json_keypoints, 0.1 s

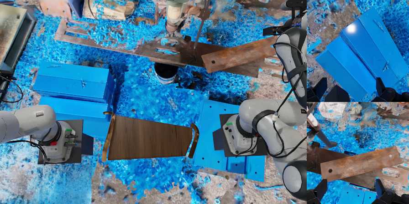R 343 -559 376, 44 0 -90, 0 -100 0, 89. L 258 738 105, 19 -23 -96, 66 -70 29, 90. Camera -175 -17 1163, 28 -1 -96, -4 -100 0
{"right": {"points": [289.6, -558.8, 483.5, 342.8, -504.1, 376.0, 342.7, -613.3, 375.8]}, "left": {"points": [235.5, 764.6, 219.9, 293.7, 699.4, 121.1, 221.7, 775.7, 89.2]}}

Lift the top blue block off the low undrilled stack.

{"left": {"points": [228.1, 787.5, 184.2, 286.5, 721.9, 85.9, 210.6, 794.0, 53.6]}}
